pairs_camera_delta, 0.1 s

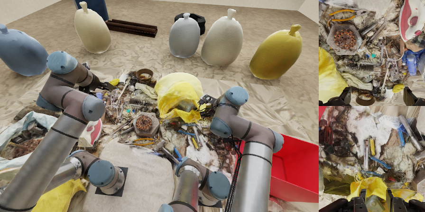R 281 60 780, -4 32 95, -98 16 -10, 36. L -313 -91 724, 2 16 99, -100 -9 4, 88. Camera 1051, 2 -62 -78

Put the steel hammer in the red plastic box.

R: position x=-77 y=+65 z=+53 rotation rx=-5.5 ry=-4.9 rz=-10.3 grip=-1
